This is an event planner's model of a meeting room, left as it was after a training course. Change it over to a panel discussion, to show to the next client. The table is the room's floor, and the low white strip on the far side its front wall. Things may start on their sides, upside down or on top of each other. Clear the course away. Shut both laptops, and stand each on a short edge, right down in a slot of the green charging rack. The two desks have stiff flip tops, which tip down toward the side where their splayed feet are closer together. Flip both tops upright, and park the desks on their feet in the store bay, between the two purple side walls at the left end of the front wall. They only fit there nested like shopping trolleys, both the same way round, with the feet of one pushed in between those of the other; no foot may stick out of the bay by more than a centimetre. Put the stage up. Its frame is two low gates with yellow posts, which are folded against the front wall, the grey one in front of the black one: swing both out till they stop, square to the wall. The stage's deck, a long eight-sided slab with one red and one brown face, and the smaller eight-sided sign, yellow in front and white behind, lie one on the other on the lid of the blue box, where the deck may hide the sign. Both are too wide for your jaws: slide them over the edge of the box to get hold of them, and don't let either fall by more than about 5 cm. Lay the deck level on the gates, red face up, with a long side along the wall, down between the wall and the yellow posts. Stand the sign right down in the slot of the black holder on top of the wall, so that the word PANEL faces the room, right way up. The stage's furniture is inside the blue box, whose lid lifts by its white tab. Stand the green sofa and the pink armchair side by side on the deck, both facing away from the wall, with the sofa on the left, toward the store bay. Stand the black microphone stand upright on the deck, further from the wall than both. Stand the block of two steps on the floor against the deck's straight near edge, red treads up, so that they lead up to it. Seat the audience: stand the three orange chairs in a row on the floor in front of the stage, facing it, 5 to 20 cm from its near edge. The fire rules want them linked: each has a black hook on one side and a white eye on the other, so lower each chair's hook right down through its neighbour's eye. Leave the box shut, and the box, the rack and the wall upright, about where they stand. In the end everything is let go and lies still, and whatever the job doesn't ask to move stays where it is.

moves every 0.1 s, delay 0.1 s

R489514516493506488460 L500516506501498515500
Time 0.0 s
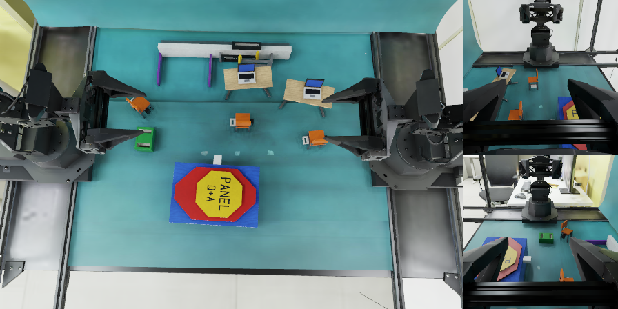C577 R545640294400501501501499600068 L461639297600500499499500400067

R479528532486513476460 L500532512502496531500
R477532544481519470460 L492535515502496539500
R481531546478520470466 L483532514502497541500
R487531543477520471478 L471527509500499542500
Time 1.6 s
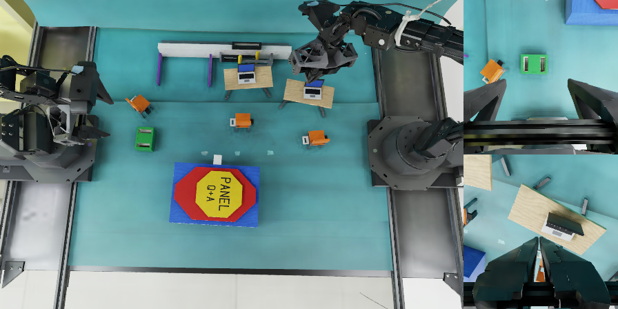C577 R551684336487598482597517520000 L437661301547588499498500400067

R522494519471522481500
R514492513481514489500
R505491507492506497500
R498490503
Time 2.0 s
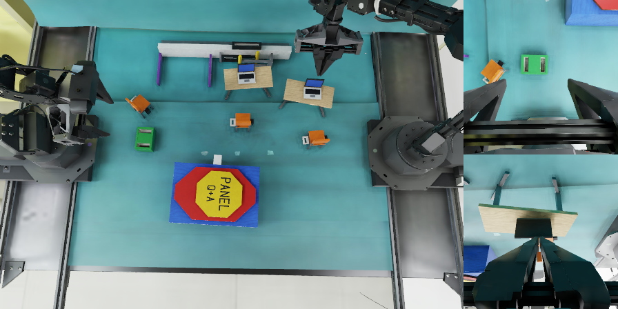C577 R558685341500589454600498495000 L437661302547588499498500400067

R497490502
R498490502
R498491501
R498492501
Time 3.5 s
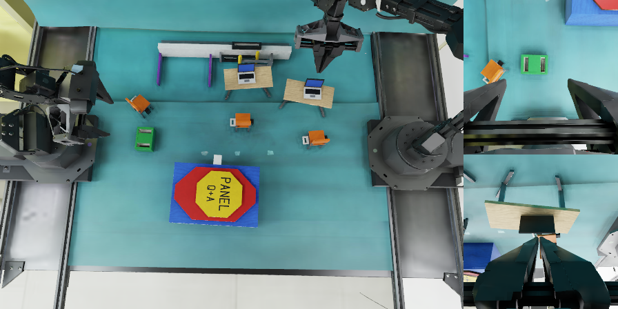C577 R556684342496590457600501493000 L437661301547588499498500400067

R499524487
R500516480497499499500
R500510477497499498500
R501506482
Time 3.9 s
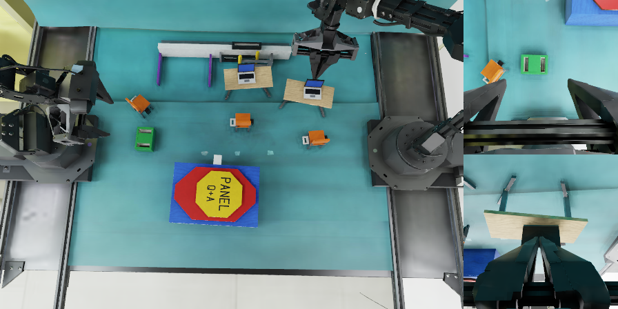C577 R555689338496590456600501492000 L437661301547588499498500400067

R501506484
R502508485
R502508485
R502506488
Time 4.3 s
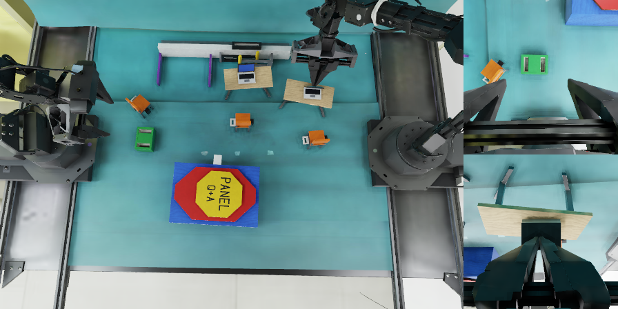C577 R555690335496589455600501493000 L437661302547588499498500400067

R502507490
R502509491
R502511490
R502512491
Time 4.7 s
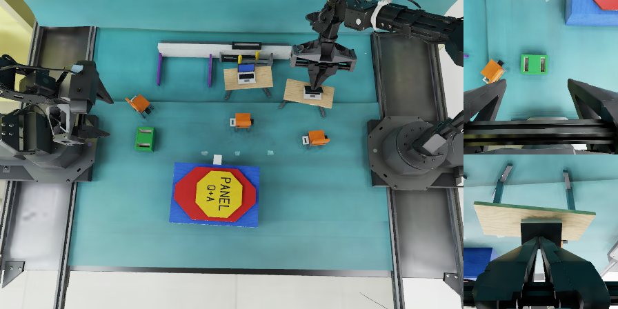C577 R555692333496590456600501492000 L437661302547588499498500400067

R502511491
R503509492
R503507493
R503506494
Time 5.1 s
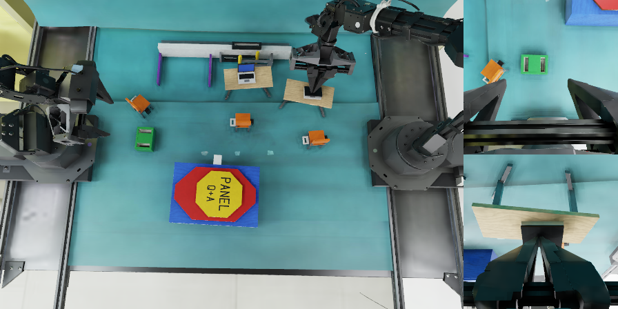C577 R555693333495590456600501492000 L437661302547588499498500400067

R503506493
R503506494
R502506495
R502504497
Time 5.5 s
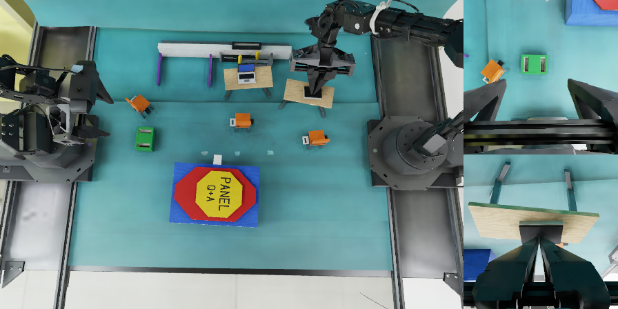C577 R555694331497589455600500493000 L437661302547588499498500400067

R501503498
R500502499
R501502499
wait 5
R500501499
R501501499
hold
hold
R501487501501498501500 L526489502499502498495
R502473503502497501500 L552479504498504496495
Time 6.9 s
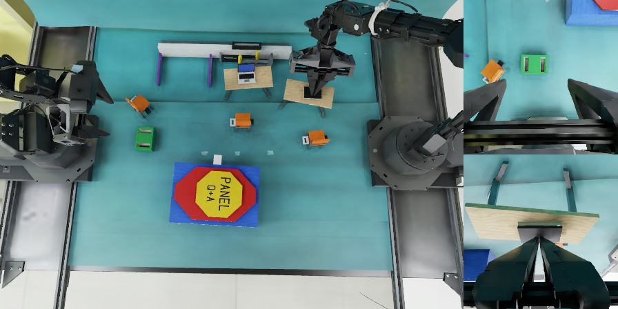C577 R555694331497589455600500493000 L438660302548588499498500400067

R501460494508487507500 L569477508498505495500
R498452485515477513500 L574479510498504494500
R498456475518470517500 L576486513498503494500
R502463469519467518500 L577490514498503494500
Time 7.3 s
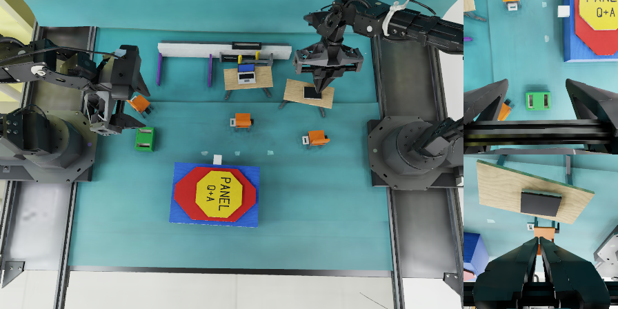C577 R556681326497593464598510518000 L465653305552585494492497400063

R506471469519468518500 L576495517498502494500
R507473470519467518500 L575499518499501493500
R509476471519467518500 L574506520499501493500
R511478473519467518500 L573510521499501493500
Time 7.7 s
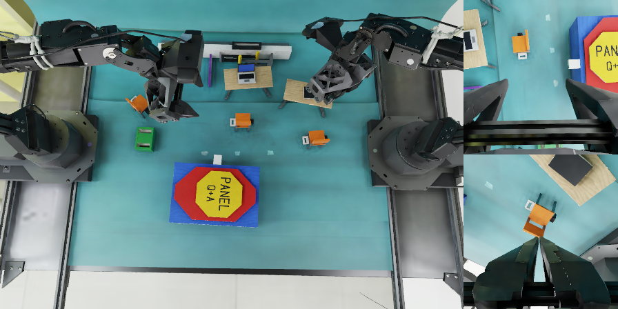C577 R558672314488598482578520559000 L493655311557581491490496401063

R512480475519467518500 L570516524500500493500
R513481476519468518500 L568520525500500493500
R514484477519468518500 L565525526500499493500
R513485478519468518500 L563526527500498493500
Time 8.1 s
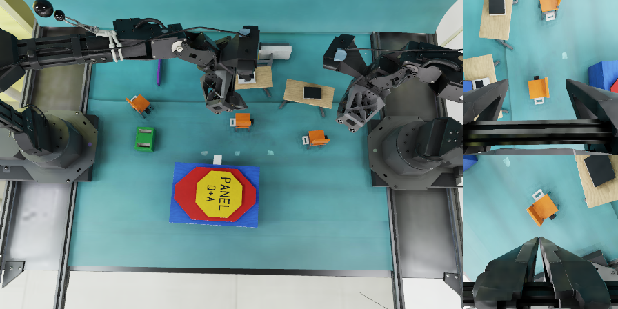C577 R563666304472596496542516589000 L518665319562578490489496401063

R513486481519468518500 L558531529501498493500
R514488482519468518500 L555533530502498493500
R508492490512480512500 L550537531502497493500
R502496496505492506500 L547540531502497493500
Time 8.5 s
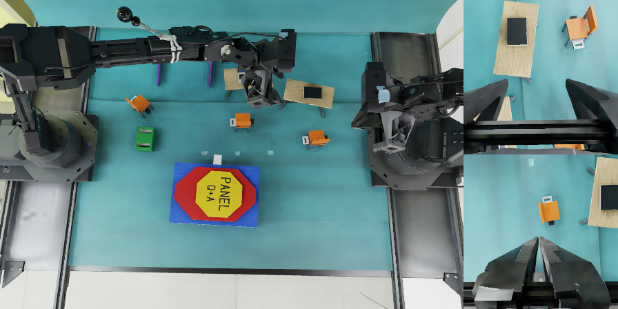C577 R569663297454589501503501600000 L538683329566575492492497400063

R498498502 L530520520502498494500
R497498502 L513499510501499496500
R497499503 L505484501501501497500
R497499503 L503481500501501497500
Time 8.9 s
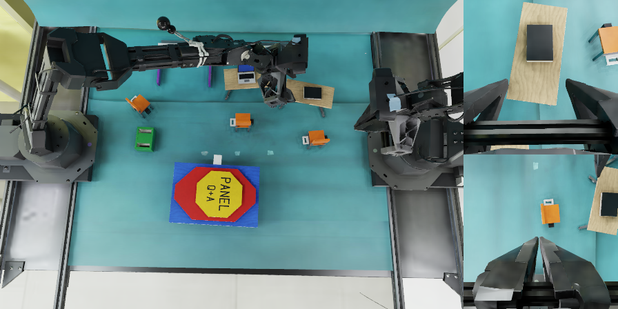C577 R569663297453588501502500600000 L545692334568573494494497400063

R498499502 L502482499501501497500
R498499501 L501482500501500497500
R499499501 L500483501501500497500
L501484500501501497500
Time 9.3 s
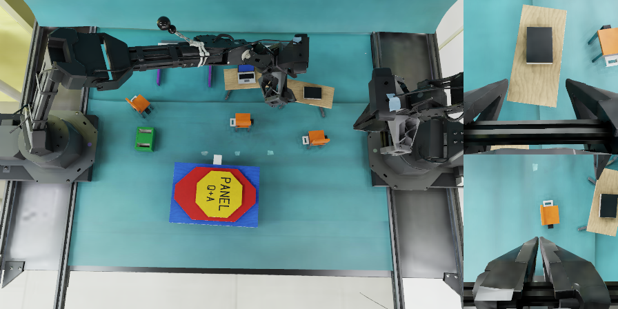C577 R568663297452588501502500600000 L545691334568573494494497400063

L500487500
L500493500
L499497500
hold
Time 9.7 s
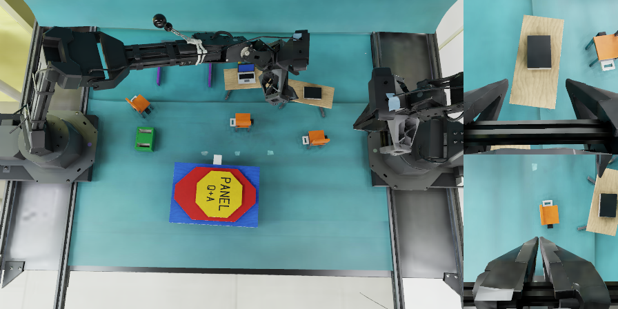C577 R568663298453588501502500600000 L545688334570571494493498400063

hold
hold
hold
L499502500
hold
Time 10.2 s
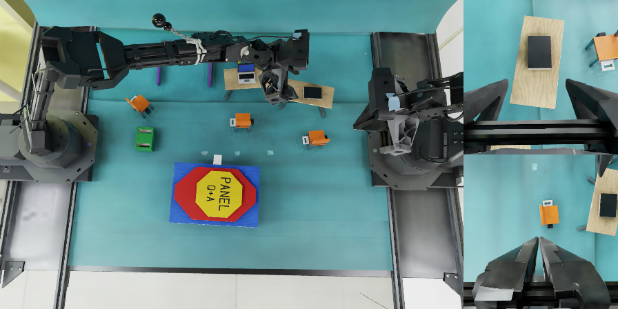C577 R568663298453588501502500600000 L545688334570571494493498400063

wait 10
L508506499
L514511498
L517515496499499500500
L516519495
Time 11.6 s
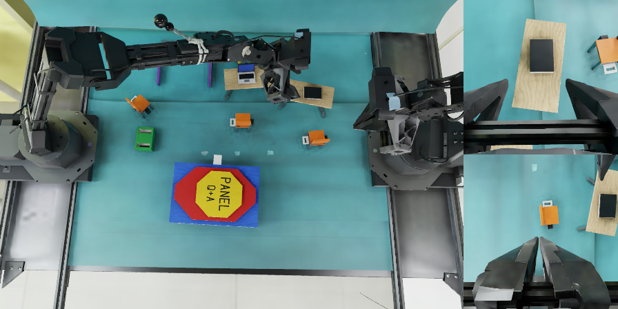C577 R568662298452588501502500600000 L548689335570571495494499400063

L515516495
L512514494
L510512495
L509512496
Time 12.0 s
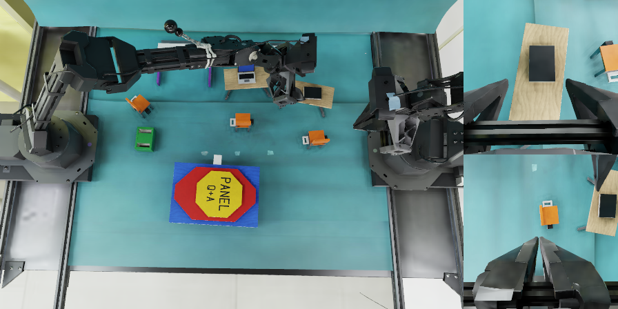C577 R568662298452588501502500600000 L551691334570571495494498400063

L510514495
L510514495
L507512495
L504509495
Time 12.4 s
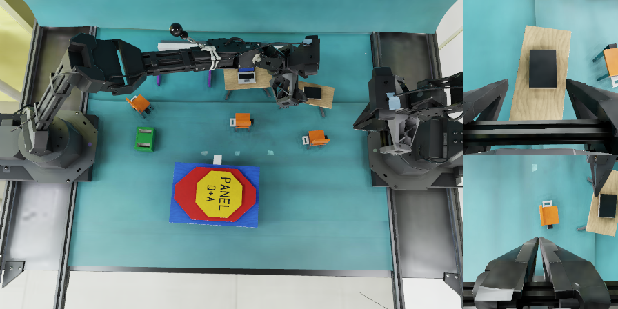C577 R568662298452588501502500600000 L553694334570571495494499400063

L503505495
L502506497
L503505496
L503505496
L503505496
L503505496
L502506495
L502504497
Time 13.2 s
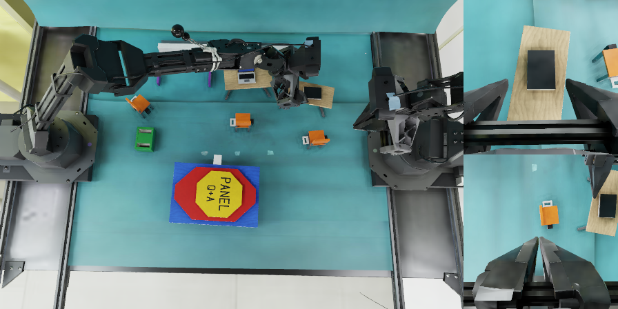C577 R568662298452588501502500600000 L553694333570571494494498400063

hold
hold
hold
hold
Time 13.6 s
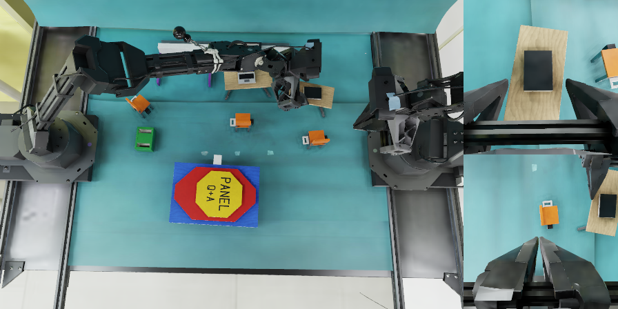C577 R568662298452588501502500600000 L554695333570571494494498400063

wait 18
L500500499499500499460
L500499500499500499460
L499500500500500500472
L499501500500501500490
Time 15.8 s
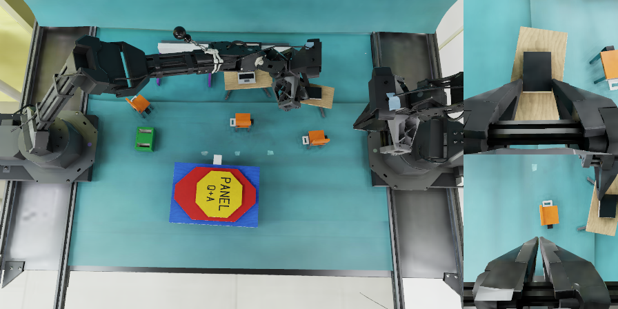C577 R568662298452588501502500600000 L554695332570571494494497400032

L499501499500501500490
L499501500500500500490
hold
hold
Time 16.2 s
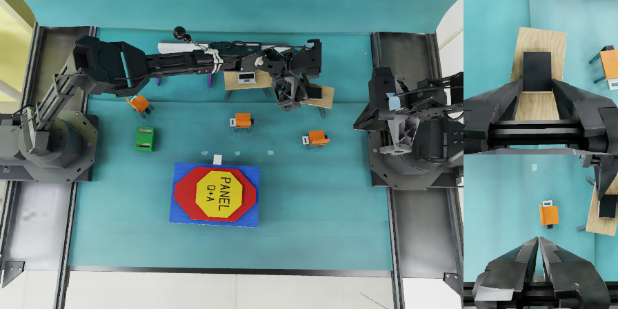C577 R568662298452588501502500600000 L554695332571570493494497400032

L498486500500500501490
L496471498
L484473477505508507490
L474476457510514510490
L463478442514519512490
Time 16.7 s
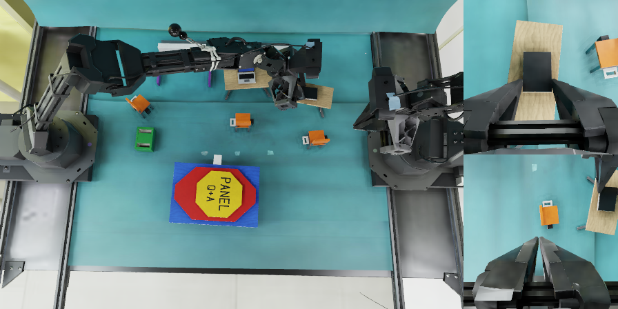C577 R568662298452588501502500600000 L548692329563577493487501401032

L456483435515521513490
L450479441517522513490
L446475450518521511490
L441473459519521510490
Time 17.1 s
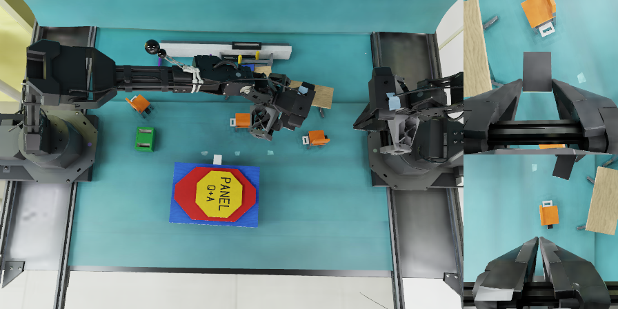C577 R568662298452588501502500600000 L531687306547588494461515409032

L438472465520521509490
L433476472521520509490
L430480476522520510490
L428488485524520511490
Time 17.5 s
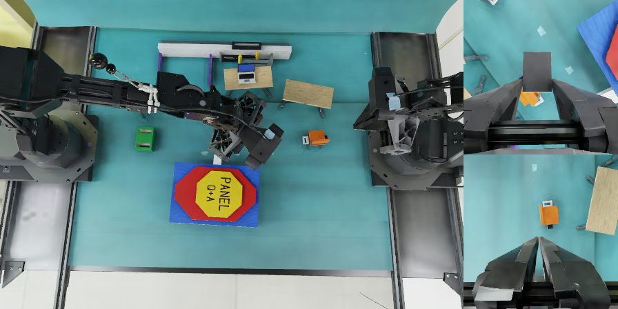C577 R568662298452588501502500600000 L507679296536593506437529427032

L426495491525521512490
L425506500526521515490
L426514506526520516490
L429523513527519519490
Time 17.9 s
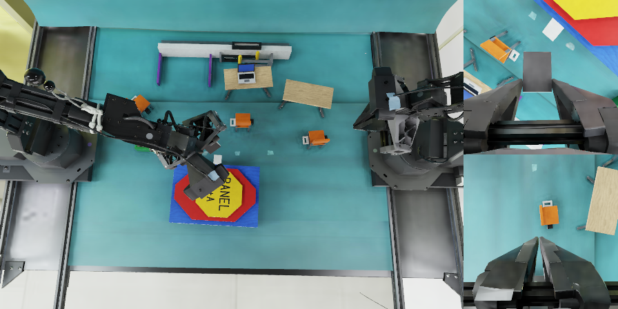C577 R568662298452588501502500600000 L481679294525593527417534456032

L431528518528519520490
L433532525529518523490
L435533528529519524490
L438531533529518526490
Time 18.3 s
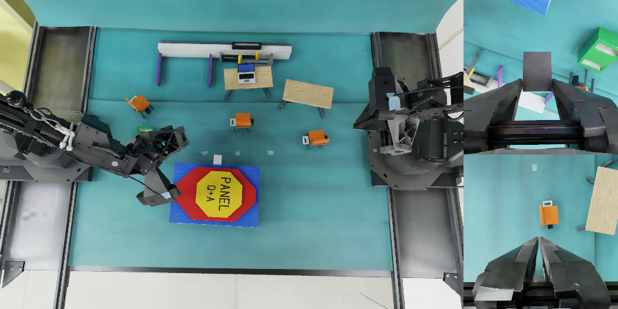C577 R568662298452588501502500600000 L457689301511585552403521486032

L440528535529519527490
L461518525520512518490
L481510513511506510490
L494504506505502505490
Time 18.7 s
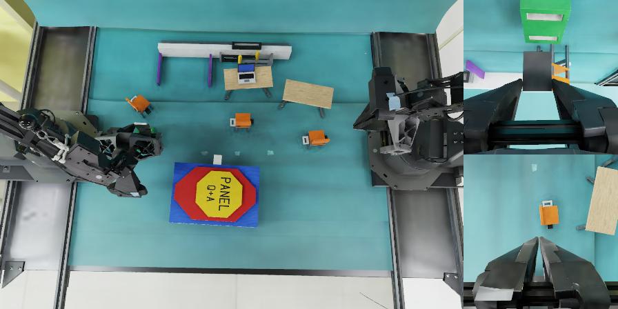C577 R568662298452588501502500600000 L443695309505573568400503504032

L496503505504501504490
L497503504504501503490
L498503504504501503490
L497503503502500503490
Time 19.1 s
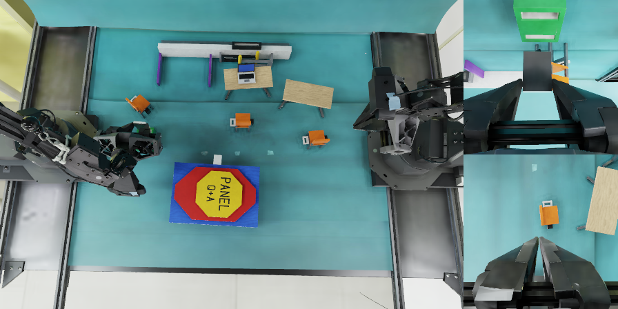C577 R568662298452588501502500600000 L442696309504571570400501505032

L498502501
hold
hold
hold
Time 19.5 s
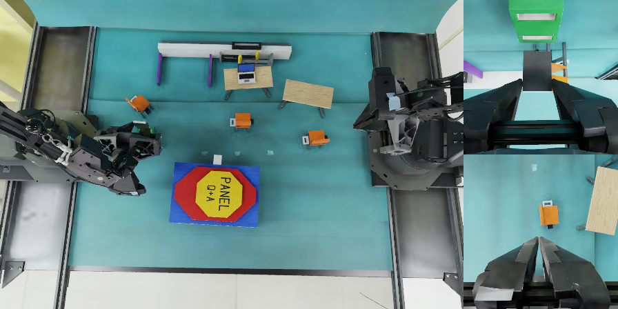C577 R568662298452588501502500600000 L442696310503571571400499505032

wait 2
L501502499
L501505498500500499490
L501505497
L502505497
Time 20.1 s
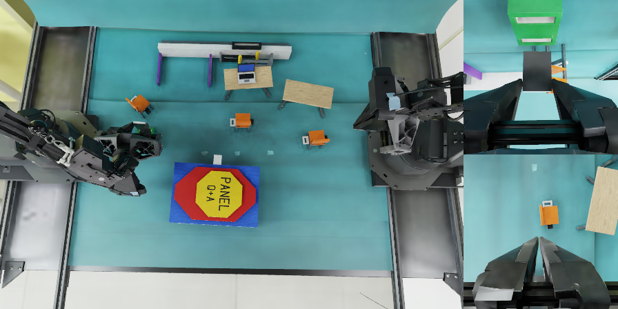C577 R568662298452588501502500600000 L442697309503571571400499505032

L503506496
L503505497
L502502498
L502500499
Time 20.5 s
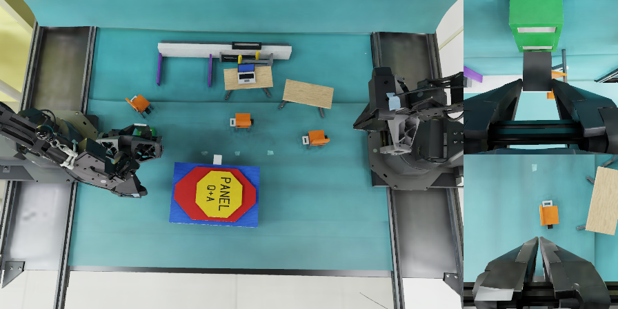C577 R568662298452588501502500600000 L442699309503571571400499505032

hold
L502500499
L502500499
hold
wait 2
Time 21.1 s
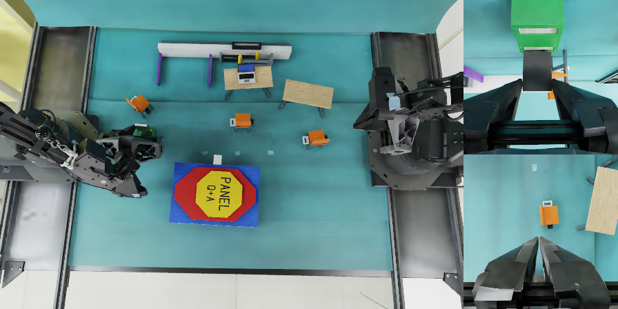C577 R568662298452588501502500600000 L442699309504571571400500505032

hold
L499502500
L499503501501500501490
L498504501502500503490
L497505502502500503490
L497504502501500503490
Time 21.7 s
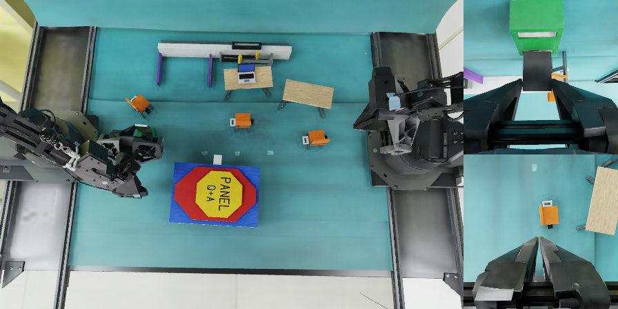C577 R568662298452588501502500600000 L442700309503570571400498505032

L497505502501500503490
L498504502
L498502501
hold
